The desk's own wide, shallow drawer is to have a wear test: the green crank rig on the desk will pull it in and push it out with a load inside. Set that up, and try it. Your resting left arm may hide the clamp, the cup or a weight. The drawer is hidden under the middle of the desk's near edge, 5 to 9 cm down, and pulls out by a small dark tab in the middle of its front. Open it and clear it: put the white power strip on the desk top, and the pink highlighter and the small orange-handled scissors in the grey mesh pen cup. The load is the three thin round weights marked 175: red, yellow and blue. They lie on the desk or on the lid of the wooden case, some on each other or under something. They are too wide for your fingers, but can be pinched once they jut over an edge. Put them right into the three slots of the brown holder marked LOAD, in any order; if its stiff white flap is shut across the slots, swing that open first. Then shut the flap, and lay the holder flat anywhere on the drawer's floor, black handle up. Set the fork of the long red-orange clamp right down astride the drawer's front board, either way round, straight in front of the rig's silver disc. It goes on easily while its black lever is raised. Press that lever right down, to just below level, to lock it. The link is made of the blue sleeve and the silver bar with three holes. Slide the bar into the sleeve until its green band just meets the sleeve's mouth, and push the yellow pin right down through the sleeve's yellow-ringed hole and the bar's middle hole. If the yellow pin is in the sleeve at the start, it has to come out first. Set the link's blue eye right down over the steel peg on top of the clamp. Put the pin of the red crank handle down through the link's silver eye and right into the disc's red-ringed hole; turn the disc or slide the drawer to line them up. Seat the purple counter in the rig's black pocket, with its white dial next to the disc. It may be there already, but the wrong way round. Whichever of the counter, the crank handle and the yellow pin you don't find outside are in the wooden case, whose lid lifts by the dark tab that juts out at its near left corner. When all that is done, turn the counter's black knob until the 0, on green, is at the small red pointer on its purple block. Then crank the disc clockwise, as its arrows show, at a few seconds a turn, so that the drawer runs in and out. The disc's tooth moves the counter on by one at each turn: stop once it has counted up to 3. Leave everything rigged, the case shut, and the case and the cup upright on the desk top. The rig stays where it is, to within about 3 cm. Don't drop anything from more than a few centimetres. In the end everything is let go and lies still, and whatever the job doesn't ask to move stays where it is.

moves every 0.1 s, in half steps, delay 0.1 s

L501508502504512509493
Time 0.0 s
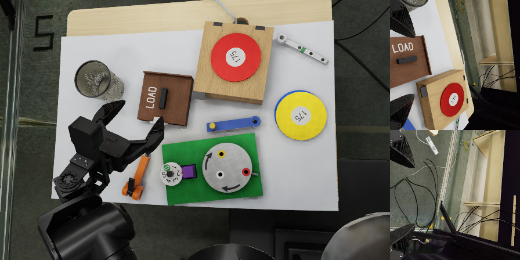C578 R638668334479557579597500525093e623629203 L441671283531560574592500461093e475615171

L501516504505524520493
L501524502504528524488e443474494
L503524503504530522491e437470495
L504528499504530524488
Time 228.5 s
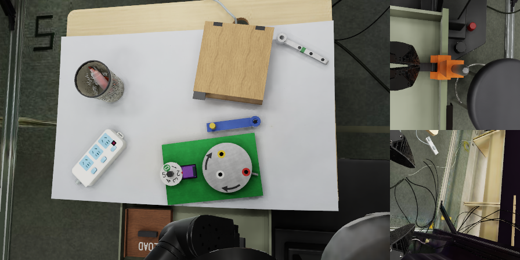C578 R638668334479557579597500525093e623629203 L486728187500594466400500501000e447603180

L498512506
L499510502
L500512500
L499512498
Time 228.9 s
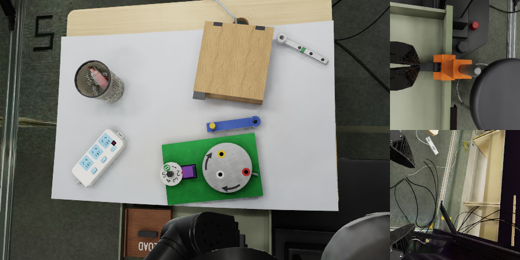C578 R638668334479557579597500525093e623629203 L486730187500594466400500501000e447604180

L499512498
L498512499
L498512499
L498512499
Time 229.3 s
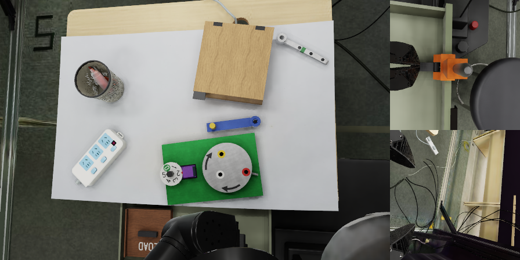C578 R638668334479557579597500525093e623629203 L486731187500594466400500501000e448605181

L500512500
L500512500
L498512499
L498512499
L500512500
L500512500
L498512499
L498512499
L500512500
L500512500
L498512499
L498512499
L500464508
L500418516
L488408521505510497514
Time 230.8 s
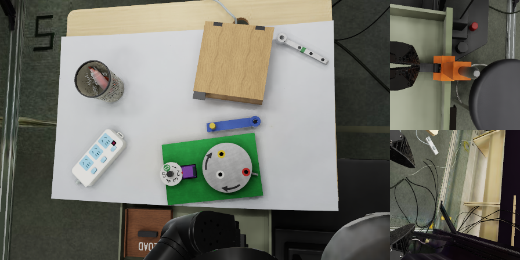C578 R638668334479557579597500525093e623629203 L487721189500594466400501501001e444599180

L476422520511516497506
L471444515516524494507
L470460510521530491500
L467464507521532491507
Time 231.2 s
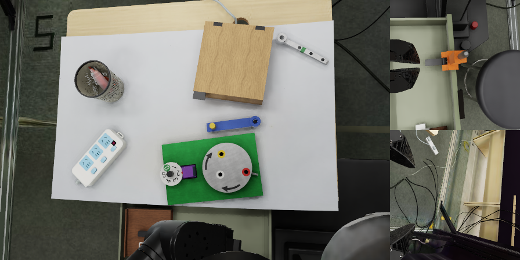C578 R638668334479557579597500525093e623629203 L481711193500598480402504519007e434586182

L468464503521532491506
L467466505521532491509
L468466501519532491507
L470468504519532491510
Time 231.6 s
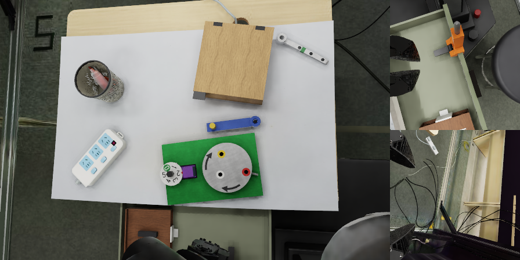C578 R638668334479557579597500525093e623629203 L476705196504600495408505538016e426572188

L470470504519532491507
L473472509519532491509
L474476509519532493507
L469476520517530492508
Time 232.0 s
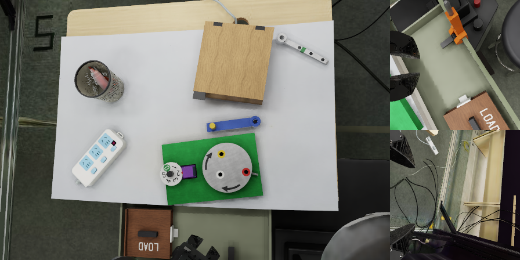C578 R638668334479557579597500525093e623629203 L472699200512599510420504560026e422560195

L465476530513530491506
L461478549511532491506
L464480561509532490500
L473490544507520496500
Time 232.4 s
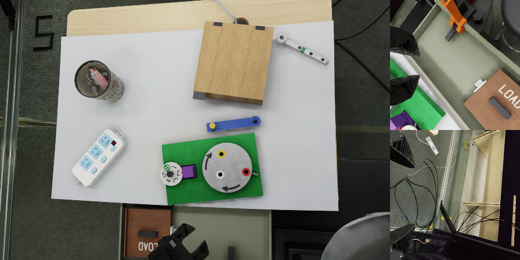C578 R638668334479557579597500525093e623629203 L467694209524596513437505578033e422551193

L478494548507518498500
L486492558507528491500
L482494555508522494500
L478494554505520495505
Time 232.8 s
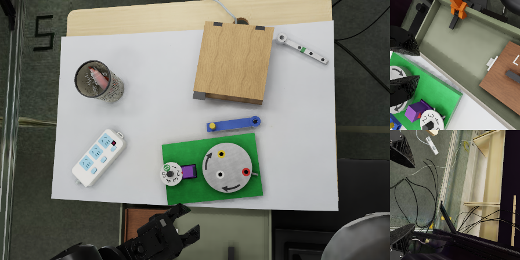C578 R638668334479557579597500525093e623629203 L464693219530594514450504586033e422550193

L485492560505528491505
L484494558508522494500
L482496555508520494500
L487494553506522493500
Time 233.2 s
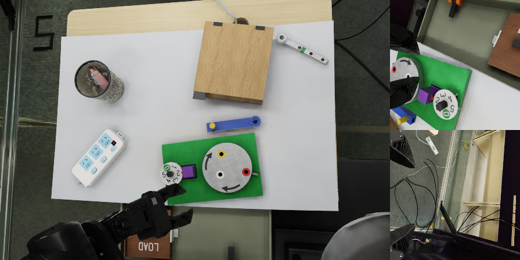C578 R638668334479557579597500525093e623629203 L462691230539592510467504594038e421551197

L484496558507522496500
L490498535503512497500e494506527
L490498528503510497506e494504527
L493498525503512497506
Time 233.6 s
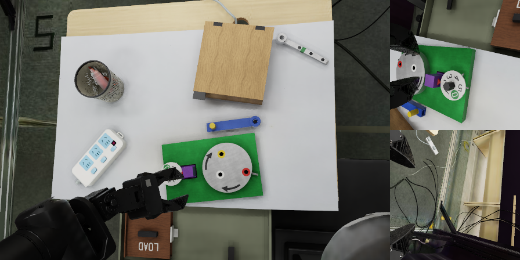C578 R638668334479557579597500525093e623629203 L461690236543590509476502597039e421552200

L492500527503512497500
L496500522503510497500
L494500521502506499500
L495500517501506498500
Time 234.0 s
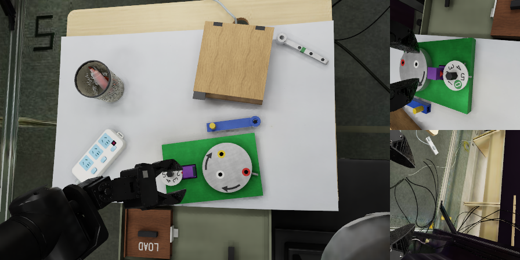C578 R638668334479557579597500525093e623629203 L459690240545589507483501599044e420553203

L498498516
L496500515502504499500
L498500514502506499500
L496500513
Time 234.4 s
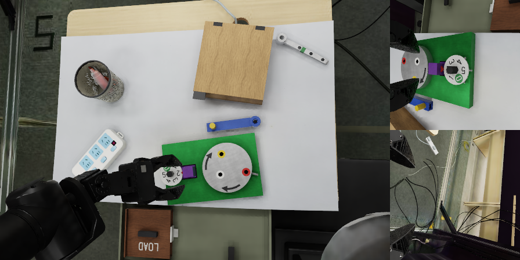C578 R638668334479557579597500525093e623629203 L459689243546588506487500599044e420554204

L499500512
L498500506
hold
hold
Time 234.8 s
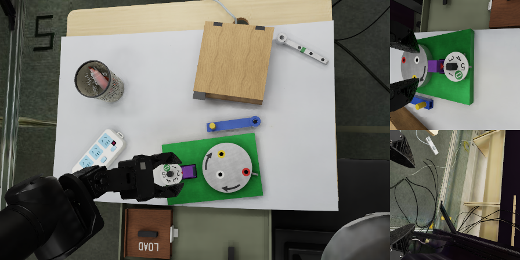C578 R638668334479557579597500525093e623629203 L459689243546588506488500599044e420556206

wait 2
L503524503
L508542502
L511546497
L506528493
L506522493
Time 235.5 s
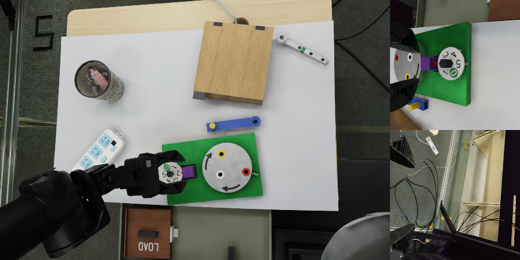C578 R638668334479557579597500525093e623629203 L460696245547588506488500599044e420560211

L505524495
L507524496
L504514495
L504510495
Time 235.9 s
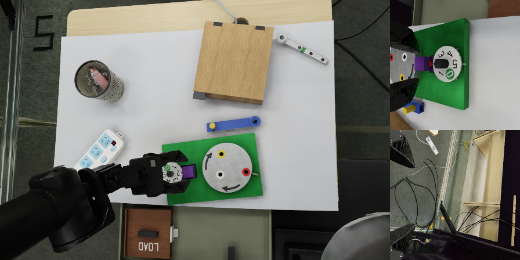C578 R638668334479557579597500525093e623629203 L461700245547588506488500599044e420562214

L504512495
L504514495
L504514495
L503512497
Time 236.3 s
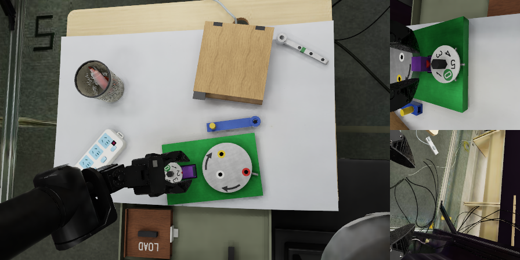C578 R638668334479557579597500525093e623629203 L462702245546588506488500599044e420564216

L503512497
L501510496
L502506494501502498467
L502502494501500498467
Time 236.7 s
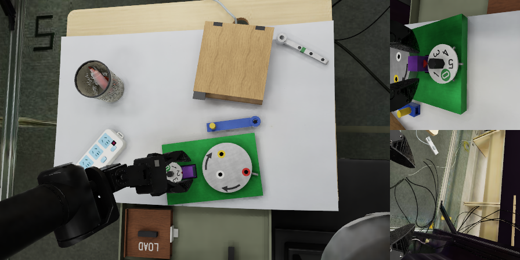C578 R638668334479557579597500525093e623629203 L462703245547588506488499599036e420565217

L498502493498500501475
L499502496499500502485
L499502498500500500485
L499502498500500500485
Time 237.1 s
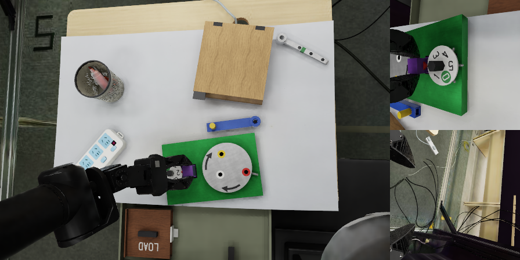C578 R638668334479557579597500525093e623629203 L462704244547588506488500599026e420565217

hold
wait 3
L499476498
L496450499500498500490
L493446502500480500490
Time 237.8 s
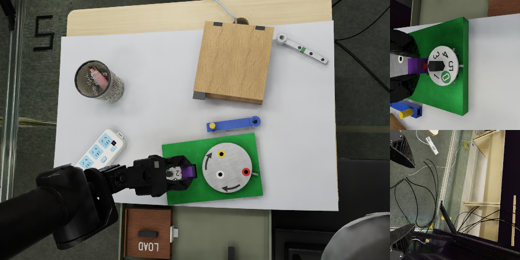C578 R638668334479557579597500525093e623629203 L461698243546588507485500599026e420561212

L492456508502464501490
L491462504501460498490
L487464501501462498490
L488476499500462500490
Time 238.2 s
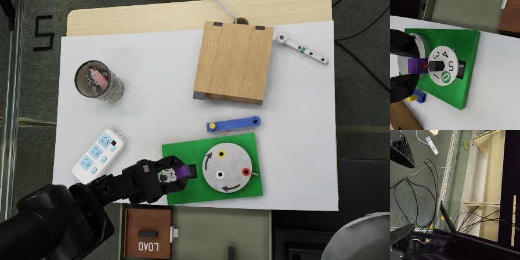C578 R638668334479557579597500525093e623629203 L459692245544588518462500592026e420555204

L490488497500460500490
L495494496500462500490
L493496496500462500490
L494494498501462498490
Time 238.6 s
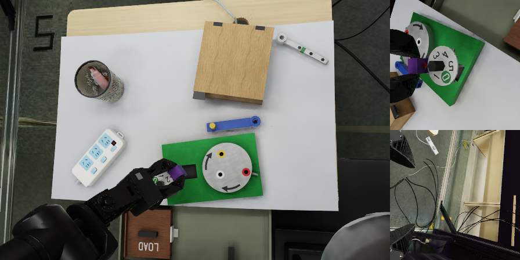C578 R638668334479557579597500525093e623629203 L456690245535588531434499575026e421552198

L493496496501462498490
L492498498501462498490
L494498498501460498490
L494498500500460500490
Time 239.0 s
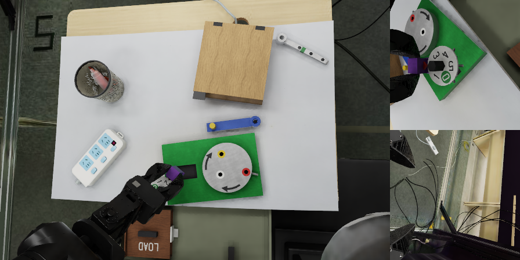C578 R638668334479557579597500525093e623629203 L454690245526588540417499556026e421551196

L494498498499462498490
L496496499501462498490
L494496500502462501490
L500498500501462498490
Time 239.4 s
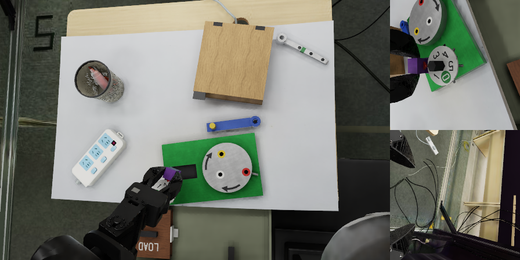C578 R638668334479557579597500525093e623629203 L452690244513588545405499530026e422552194

L500498500501462498490
L502498501501462498490e504512485
L502498501501462498490e504516485
L499496504502460499490
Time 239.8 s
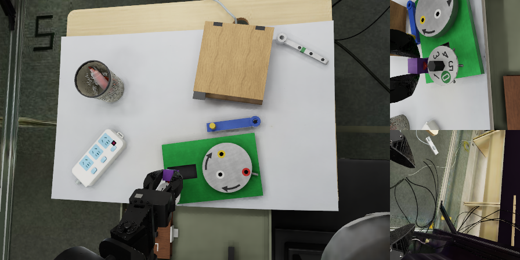C578 R638668334479557579597500525093e623629203 L450690244500588547400499502026e422554192

L499498502502460499490
L504500501501462496490
L504500501501464496490
L501498502501462498490
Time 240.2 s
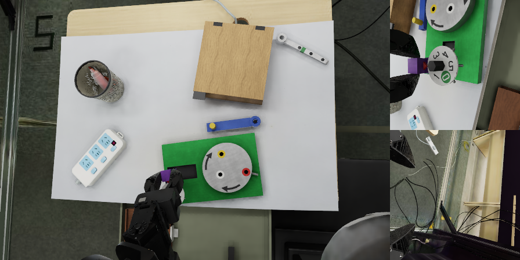C578 R638668334479557579597500525093e623629203 L449690244487588545404499473026e423558191

L501498502501462498490
L505498505502462499490
L501498502502462499490
L506500502503460497490e520538458
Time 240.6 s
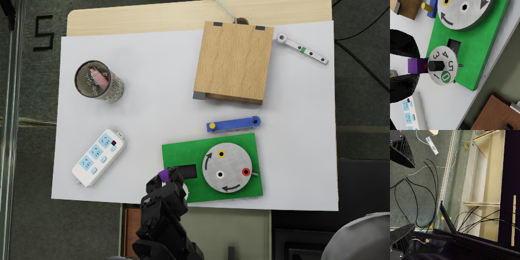C578 R638668334479557579597500525093e623629203 L447690243473588539417499445026e425566187

L503498503502460499490e526542451
L505498505502460499490
L507498506503460497490
L507498506503460497490
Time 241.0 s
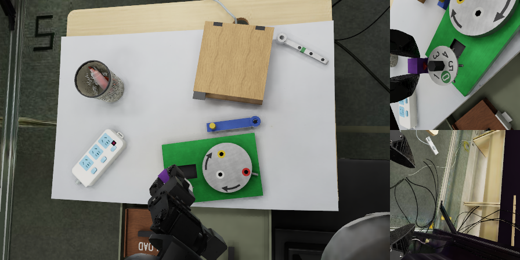C578 R638668334479557579597500525093e623629203 L447690243464588530433498426026e429573180

L505498505502460499490
L505498505502458499490
L507500506502458499490
L506500508502460499490
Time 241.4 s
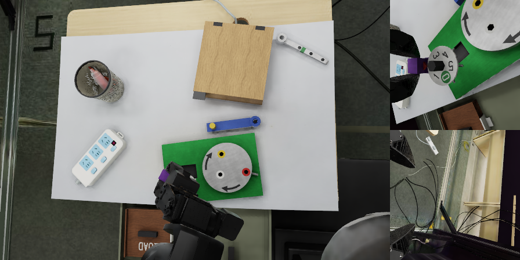C578 R638668334479557579597500525093e623629203 L447690242456588518458498409026e437584174

L504500507504460499490
L503500505504460499490
L503502503502460499490
L503504505502460499490
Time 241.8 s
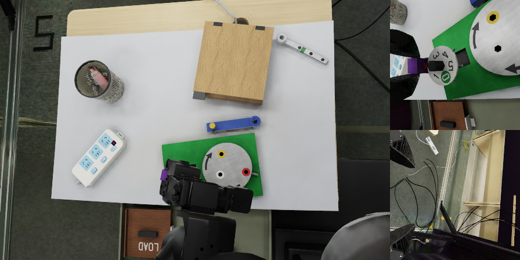C578 R638668334479557579597500525093e623629203 L448690242453588506485498401026e446595171

L505506505502460499490
L505514504502466499490e561554498
L505520505504472501490e558548500
L501522502502482501490
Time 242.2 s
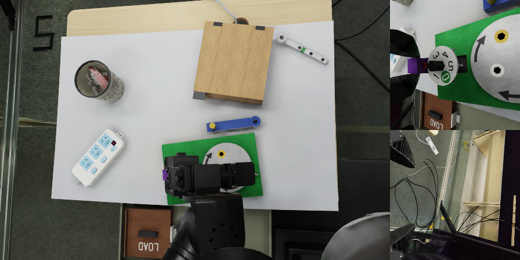C578 R638668334479557579597500525093e623629203 L448692242452588495509499400026e455604171

L501520504
L501518502
L502514501
L502512501
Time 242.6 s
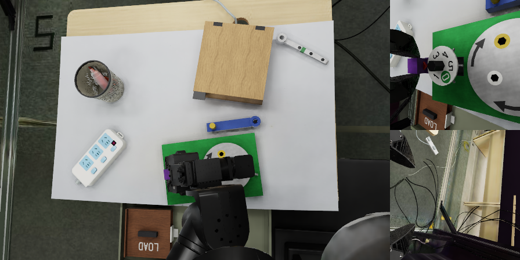C578 R638668334479557579597500525093e623629203 L448696242453588494512499401026e459608172

L501512502
L501512502e518508495
L502512501e521508493
L498506499
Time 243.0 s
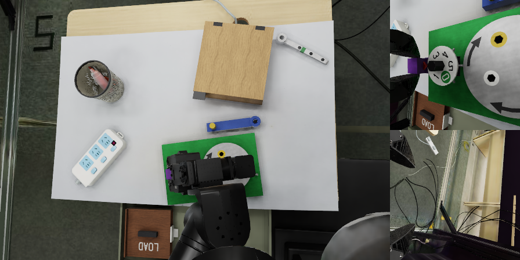C578 R638668334479557579597500525093e623629203 L449698242453588494512499401026e461609172

hold
hold
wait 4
L494504500
L488506499
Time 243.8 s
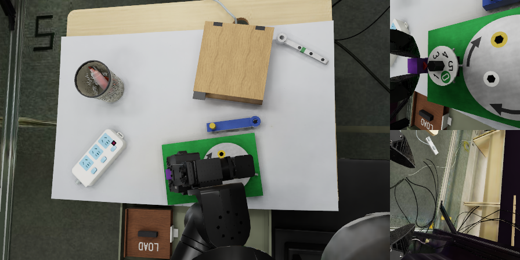C578 R638668334479557579597500525093e623629203 L448699242453588494512500401026e462609172

L490510497
L494514498
L501516498
L504514501
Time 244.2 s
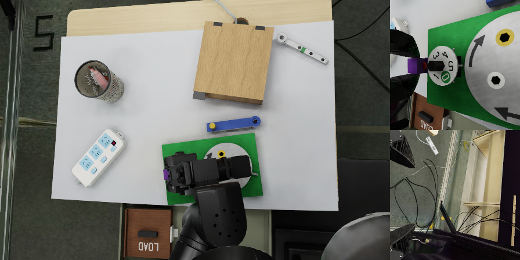C578 R638668334479557579597500525093e623629203 L446701242453588494512500401026e462609172

L504512499
L502510501
L502512501
L502512501
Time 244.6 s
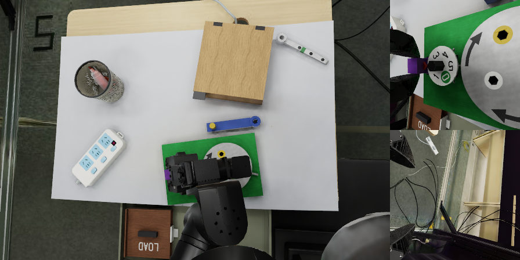C578 R638668334479557579597500525093e623629203 L446703241453588494512500401026e462610172

L503506503
L504502501
L504502501
L504502501
L504502501
L504502501
L504502501
L504502501
L504502501
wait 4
L504502499500500500517
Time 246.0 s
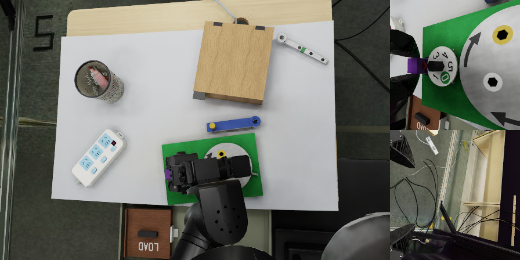C578 R638668334479557579597500525093e623629203 L446704242453588494512500401026e463611173

L504502499500500500517
L502500499500500500514
L498500501500500500506
hold
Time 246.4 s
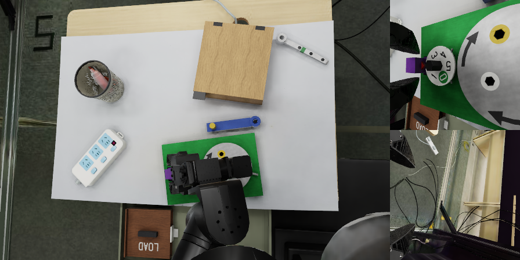C578 R638668334479557579597500525093e623629203 L447704242453588494512500401041e463611172

hold
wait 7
L505456504
L510414509
L526426534503504488496
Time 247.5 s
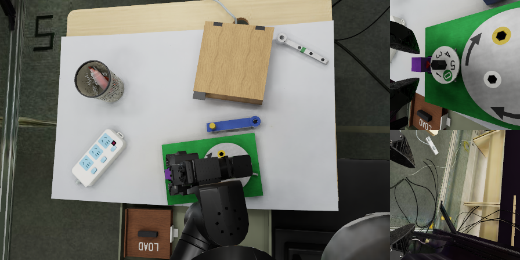C578 R638668334479557579597500525093e623629203 L448696242453588493513499401042e461609173

L539456546504506478500
L538468548504506478500
L541478553504508478494
L544486558502508478495e499518527
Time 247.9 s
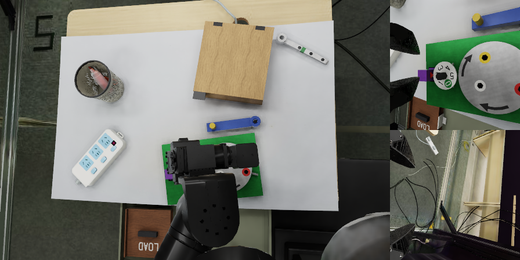C578 R638668334479557579597500525093e623629203 L456690251468595496508498400037e457609175

L544486558502506480500e501522532
L546500559504504478500
L546514557504506478500
L538518550503506482500
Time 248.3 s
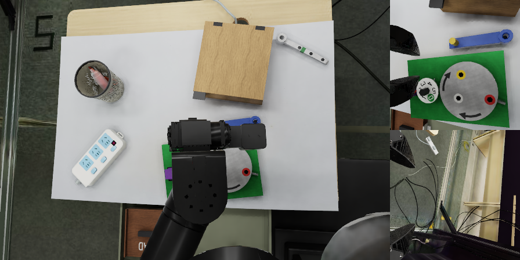C578 R638668334479557579597500525093e623629203 L466690262483599498503499400034e456612182

L524512532501504488500
L520512524501502490500
L521516522501502490500
L521514522500502492500e492504523
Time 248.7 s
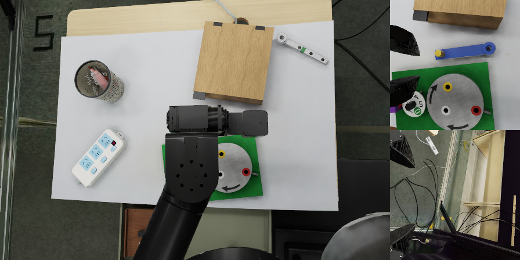C578 R638668334479557579597500525093e623629203 L471693268492600499500499400034e456615187

L518512518500502492500e488502521
L514510516502504494500
L511508512
L510506507499500496500
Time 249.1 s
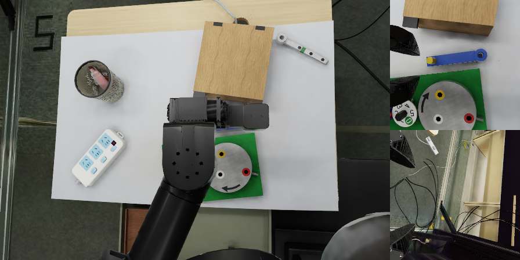C578 R638668334479557579597500525093e623629203 L474695271496600500499500400034e455615190

L510506507
L508506508501500496500
L510506509e488496511
L509506507501502496500e486496513
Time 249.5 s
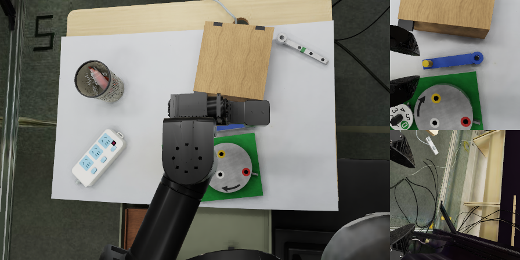C578 R638668334479557579597500525093e623629203 L476696273499600500499500400034e455616191

L505504504
hold
hold
hold
